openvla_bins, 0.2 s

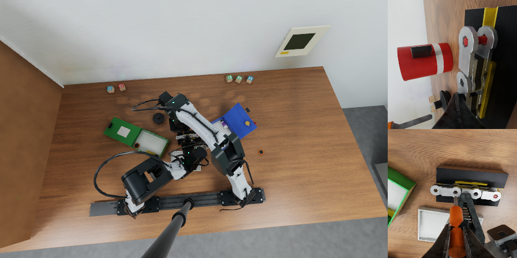R -56 1 801, 1 36 93, 98 -18 6, 14. L -36 44 883, -12 -71 70, 6 69 72, 0. Camera 896, -1 -34 -94

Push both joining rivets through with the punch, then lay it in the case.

147 123 124 144 117 124 0 129 128 120 128 128 128 0
